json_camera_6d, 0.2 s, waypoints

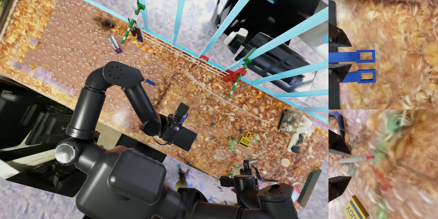R 493 330 945, 48 -16 86, -22 -97 -6, 41. L 62 51 946, 13 -17 98, 86 50 -3, 32. Camera 996, 0 2 -100
{"right": {"position": [0.493, 0.330, 0.945], "rotation": [-0.850, 0.163, 0.501, -0.222, -0.973, -0.061], "gripper": 0.041}, "left": {"position": [0.062, 0.051, 0.946], "rotation": [0.485, -0.847, -0.217, 0.864, 0.502, -0.028], "gripper": 0.032}}

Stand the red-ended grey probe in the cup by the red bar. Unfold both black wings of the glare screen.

{"right": {"position": [0.497, 0.334, 0.948], "rotation": [-0.848, 0.170, 0.502, -0.228, -0.972, -0.056], "gripper": 0.041}, "left": {"position": [0.063, 0.052, 0.949], "rotation": [0.474, -0.855, -0.209, 0.873, 0.487, -0.014], "gripper": 0.033}}
